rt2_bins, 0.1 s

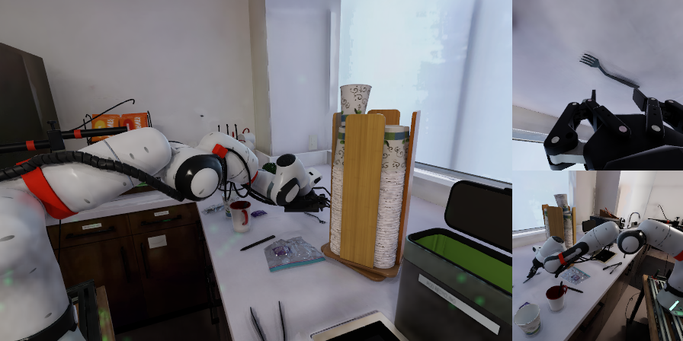R 908 140 42, 60 16 -78, -44 88 -15, 68. Camera 130 -562 511, 55 79 -27, 81 -58 -5

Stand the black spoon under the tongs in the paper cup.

0 128 128 128 128 128 128 57
